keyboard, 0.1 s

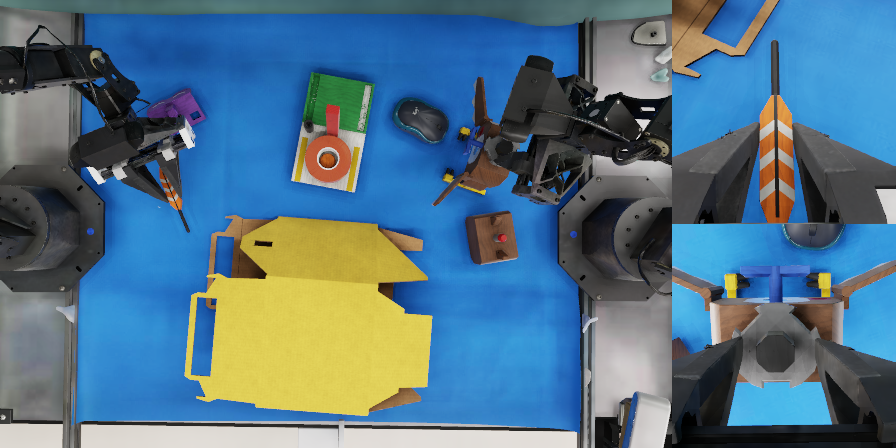R 248 587 119, -29 95 10, 33 0 94, 39. L -263 674 66, 29 62 -73, -93 -2 -38, 17. Camera 722, 0 100 2, 100 0 0

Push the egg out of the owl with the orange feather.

L> r1 x17
